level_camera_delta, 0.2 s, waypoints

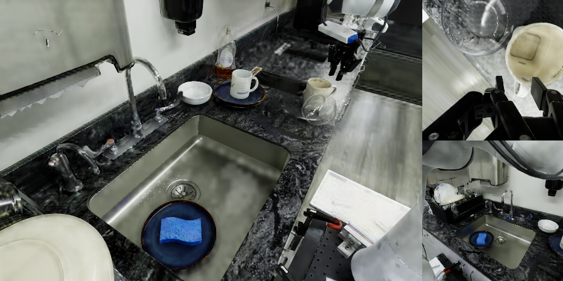R 484 393 861, 0 100 0, -31 0 95, 37. Camera 693, 3 65 76, 100 -5 0

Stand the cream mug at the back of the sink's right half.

R500500502500500500501
